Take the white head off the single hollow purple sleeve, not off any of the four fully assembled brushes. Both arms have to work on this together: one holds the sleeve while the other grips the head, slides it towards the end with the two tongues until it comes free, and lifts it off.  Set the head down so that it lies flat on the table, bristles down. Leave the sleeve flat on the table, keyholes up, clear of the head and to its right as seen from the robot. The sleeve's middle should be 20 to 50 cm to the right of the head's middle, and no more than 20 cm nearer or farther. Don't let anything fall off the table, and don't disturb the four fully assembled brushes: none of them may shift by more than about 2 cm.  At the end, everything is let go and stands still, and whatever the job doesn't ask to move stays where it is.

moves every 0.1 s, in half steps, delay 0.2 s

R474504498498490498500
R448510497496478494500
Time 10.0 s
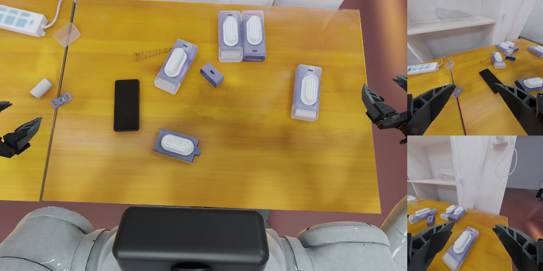C577 R605638312468526591595503532080e581654199 L404638296535559573590501456079e409632182

R409518493493462490500
R383524489491452489500
R375528488491450489500
R375530486491450489500
R375532482489448489500e560458502
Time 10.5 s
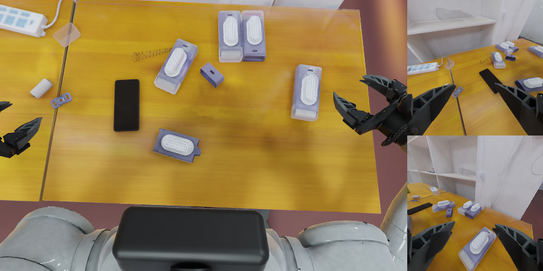C577 R585642310446533577582499558080e586651198 L404638296535559573590501456079e409632182

R377532479489448489500e571450512
R378538475489448487500
R378536475491448487500
R378536473493456488500
R378538471494464492500e533478544
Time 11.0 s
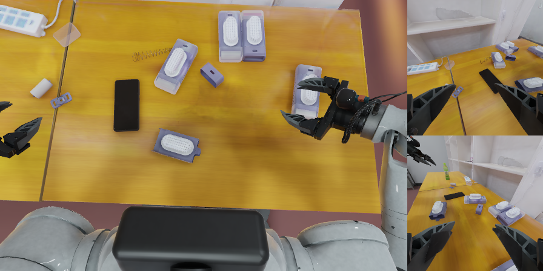C577 R554650305422545543548499588080e598643202 L404638296535559573590501456079e409632182

R378542465496480496500e509496517
R379546461500492498500
R375546454
R377548449
R380552443
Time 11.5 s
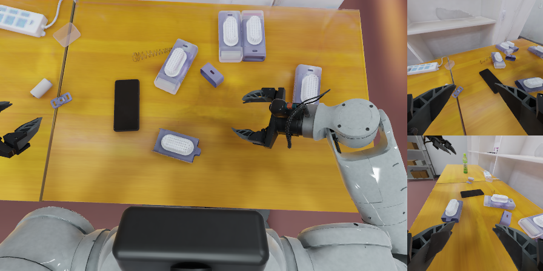C577 R523661298418551527530498595080e601642208 L404638296535559573590501456079e409632182

R384556439
R411546445
R433534454
R466518476
R487504489
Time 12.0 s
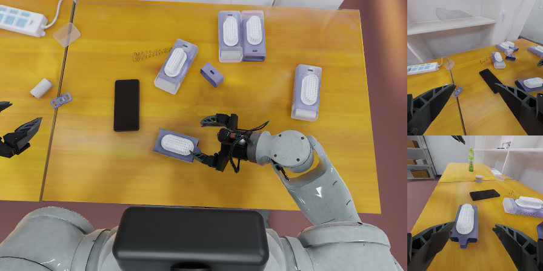C577 R498674287417550526529499596080e592649204 L404638296535559573590501456079e409632182

hold
hold
R490518495
R481538489
R479544487
R482540493
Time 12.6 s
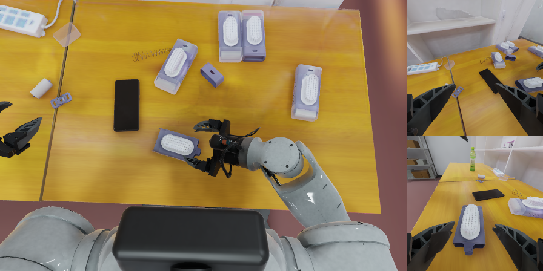C577 R494678284417550526529499596080e590650202 L404638296535559573590501456079e409632182

R484538499
R484538503
R486536505
R486534505
R490524503
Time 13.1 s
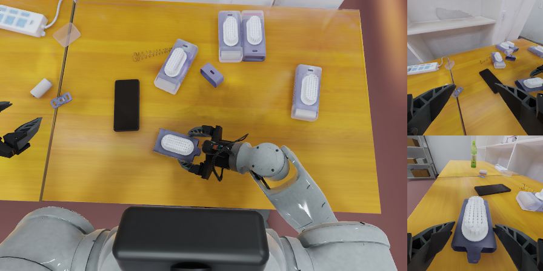C577 R489688283417550525529499596080e587652202 L404638296535559573590501456079e409632182

R492516500
R496508502500500500460
R500504500500500500460
R500502500500500500460
R500502500500500500460
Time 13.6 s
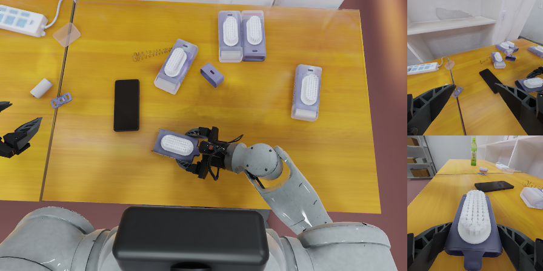C577 R487692284417550525529500596075e585653203 L404638296535559573590501456079e409632182

R502502500500500500460
hold
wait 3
R502480502506498498490 L516508495493502490500
R500460504512496497490 L529518488487504481500
R498448506534492500490 L553530481478506467500
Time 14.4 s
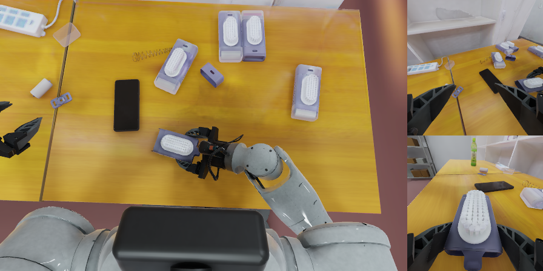C577 R487692284417550525529499596075e585653203 L404638296536559573590500456079e408632182

R501450510550488499490 L569538476471506460500
R502456506552486499490 L575542477469508456500e486472493
R500456508554486499490 L575540477469508456500e482468493
R501460510552486497490 L573546478467508458500
R499460512552484499490 L577542481469508456500
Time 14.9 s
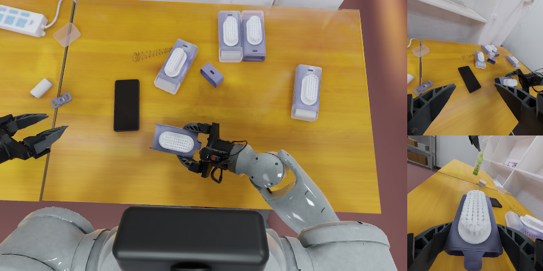C577 R488680287415540535520463591075e591649202 L420646291559557557581461455079e406629182

R501462518554484499490 L577536487469506456500e464460508
R503468524552486497490 L577540485467508458500e461462516
R504470528552486499490 L579540487467510458500
R506470532554486499490 L580538491467508456500
R508474536554488497490 L580532497469508456500e471506546
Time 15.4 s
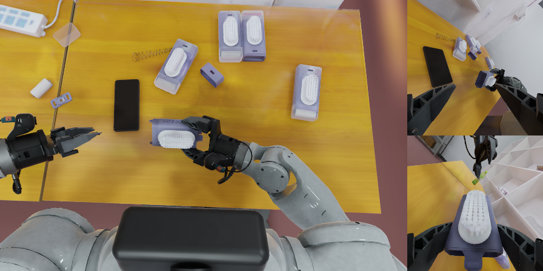C577 R488671292411522539508423563075e595647204 L440654288583541539554423467079e399623185

R508474538554488499490 L580530499469508456500e469506554
R506478540554488499490 L582530503469508456500
R507480544554488499490 L583528507469508458500
R506482538542490499490 L567520510476508465500e476514568
R504488530530492498490 L549514507482506475500e476500562
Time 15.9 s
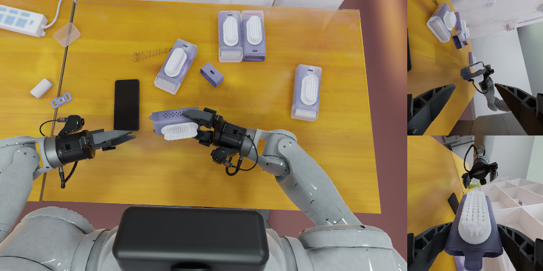C577 R490665300406505534501402518075e593650210 L461661288596512525515402490079e393625197

R501492516516496499490 L524512501489504489500
R498494506 L508506500
R496496498
R496496498
R496496500
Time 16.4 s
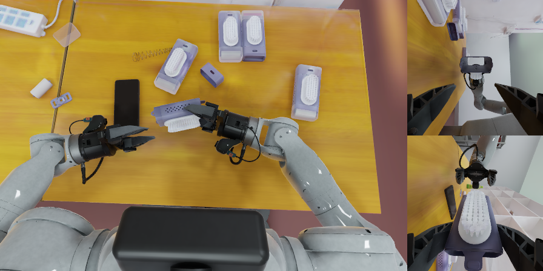C577 R491664304405501530499400500075e592652216 L470664289598500522500400500079e390628206

R498496500
hold
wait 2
L520496507500500500492
L541494514500500500492
L553492515502502500487e492500533
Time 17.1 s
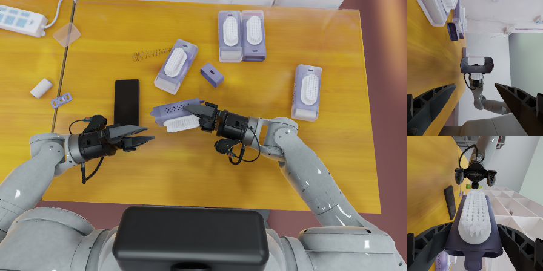C577 R491663304405500530500400500075e591652216 L470664289598500522500400501077e390628207

L557494515502502500490e486496539
L559500508502502502487
L559500508502502500491
L543496507500500498487e499508524
L528496506500500500490e491494525
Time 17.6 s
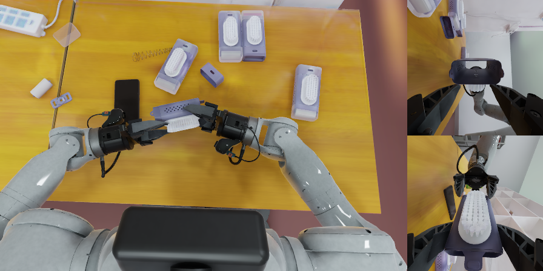C577 R491663304405500530500400500075e591652216 L483663293598501521501400500057e389630213

L514502499500502502460
L506498500502500500460
L502500502502500500466
L500500500500500500466
L500500500500500500466
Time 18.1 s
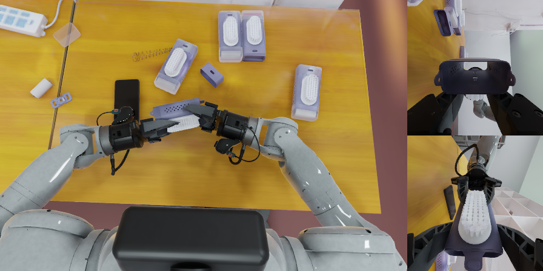C577 R491663304405500530500400500075e591652216 L488663294598500521500400500034e389632216

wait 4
L506500502
L512500503
L514500503
L512500503e493494514
L506498502e489486517
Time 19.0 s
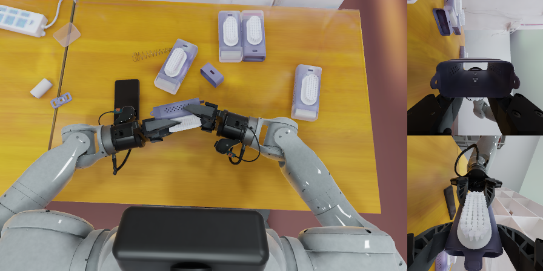C577 R491663304405500530500400500075e591652216 L490663294598500521500400500034e390632217

L502498498
L502498494
L503498490
L503500484
L503500482
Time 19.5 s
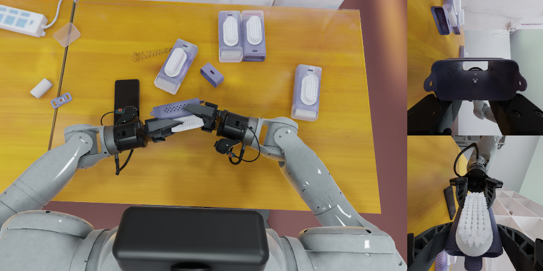C577 R491663304405500530500400500075e591652216 L491663294598500521500400500034e389631218

L501500488e492486502
L500500496e494490504
hold
hold
hold
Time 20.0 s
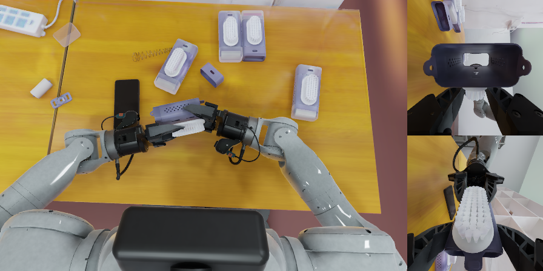C577 R491663304405500530500400500075e592652216 L491663291598500521500400500034e387628218

R528500506 L479498481
R555502515 L458498463
R577510513484504497490 L453508457517496515490
R582512501468504496490e570436498 L457510459534492528490
R575514487453504491490e578418501 L466508460540490532490
R563520482443502487490 L471512460542490534490e511464413
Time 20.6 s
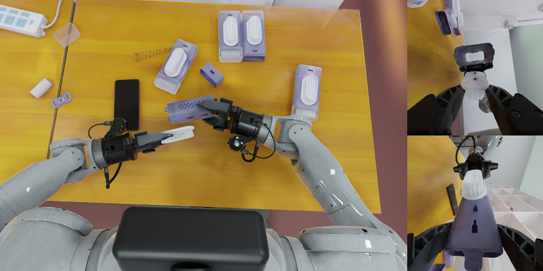C577 R502663306405502531501400509075e598646216 L483663286597504525507401489034e383617215

R557516477443502489490 L468516466544488535490e536498370
R557518479443504487490 L465514478546484533490
R555522477441504488490 L469518482546486533490
R555524475441502490490 L473524480544486533490e560504400
R553528475443502489490 L477530483546486533490e570518402
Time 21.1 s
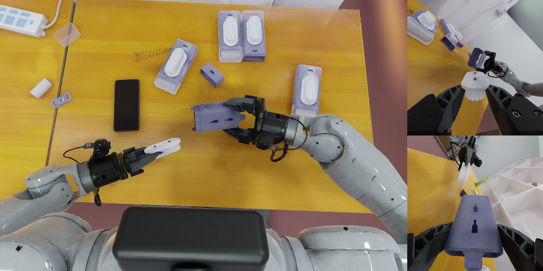C577 R518667301407525528496419559075e614625218 L475667277590521539539422452034e387607195

R553532479443504489490 L481532489546486531490
R547536477441506490490 L488536493546486531490
R545540481441506490490 L489542491544486531490e573528441
R537544484443504491490 L492542493544486531490e585540441
R529546490443506493490 L492540500546486531490
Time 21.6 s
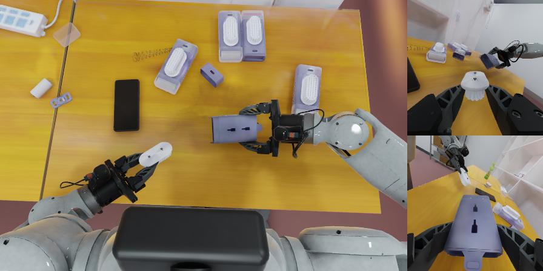C577 R530676294411544511494464593075e619615222 L470676274576525559565466431034e401609176

R516550497464504496490 L496548500529490520490
R510552501484502499490e478552505 L498554500515494509490
R504540500492502500490 L498540502506498504490
R500526504 L498528502e520524499
R500516502 L498516500e518516497
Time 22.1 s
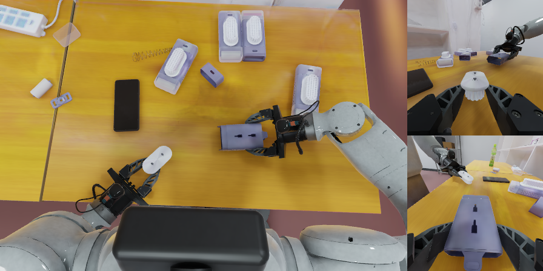C577 R536689291413549497495498600075e615624225 L469687273567521571573500432034e416618168

R500510500 L498510502
R502504500 L498506502
hold
hold
hold
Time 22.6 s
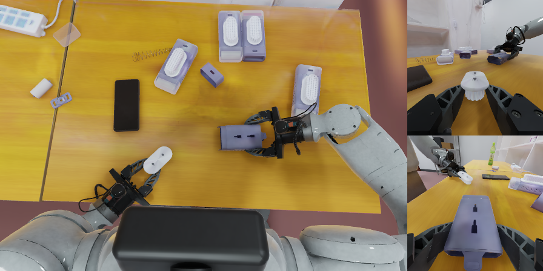C577 R536692291413549497496499600075e614627225 L468690273566521572573500432034e418622169

R500502500500500500514 L500502498500500500523
L500502498500500500523
L500500500500500500519
hold
hold
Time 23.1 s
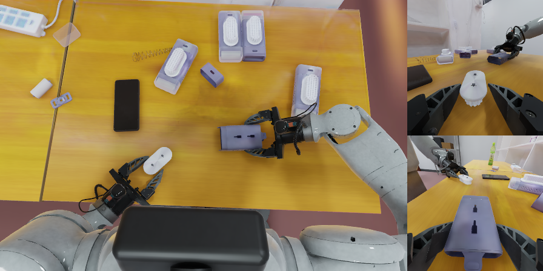C577 R536692291413549497496499600078e614627225 L468691273566521572573500432054e418622169

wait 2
R506486500 L491492491500500500510
R510472499 L483484479500500500510
R522452503 L472466468498498502506
R530438502 L466450464
R538438504 L468438466
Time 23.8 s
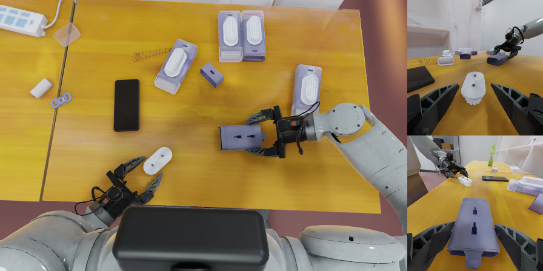C577 R537688291413548497496499600078e615624224 L466688271566520572574500432064e418618167

R542442501 L472436468e528434472
R526466500 L485464481e531466478
R510490499 L488492497
L496500500
hold
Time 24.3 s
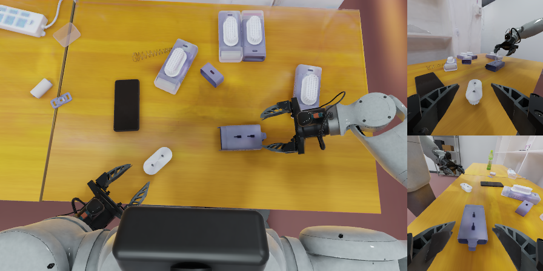C577 R545676292413549497496499600078e619612224 L461675264566521572574500433065e420604162

hold
hold
hold
hold
hold
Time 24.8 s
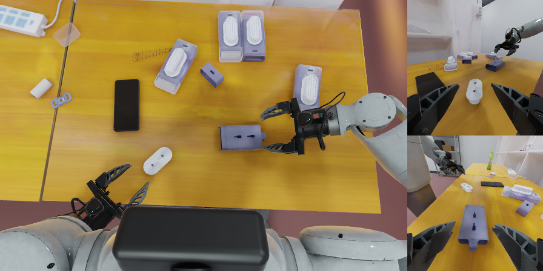C577 R545676292413549497496499600078e619612223 L460675264566521572574500433065e420604162

hold
hold
hold
hold
hold
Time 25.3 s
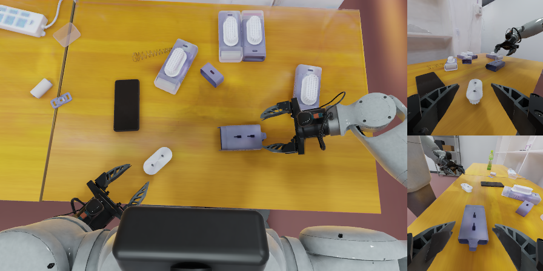C577 R545676292413549497496499600078e619612223 L460675264566521572574500433065e420604162

hold
hold
hold
hold
hold
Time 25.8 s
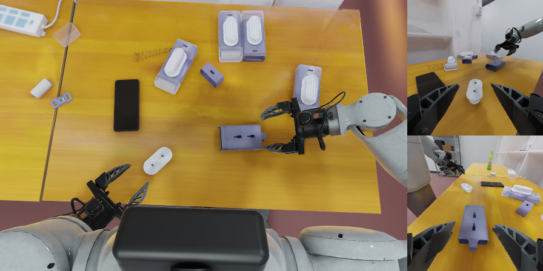C577 R545675292413549497496499600078e619612223 L460675264566521572574500433065e420604162

done
